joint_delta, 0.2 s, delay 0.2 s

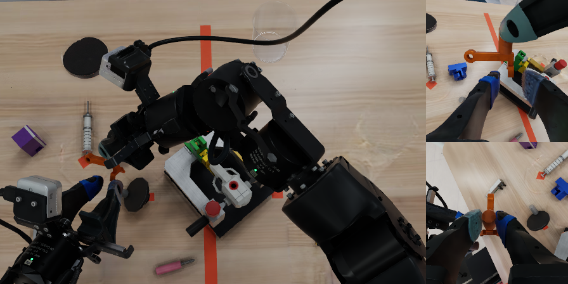R joints 50 4 -49 66 74 5 -70, 314 121 222, -6 75 -65, 65 -47 -60, 13. L joints 28 -15 -9 121 -39 -16 34, 273 123 207, 81 -44 -39, -32 -89 33, 22. Camera 129 -4 816, 30 -1 -95, -4 -100 0

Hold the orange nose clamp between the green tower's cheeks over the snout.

R478526499547478490519487 L595475425532437425465502
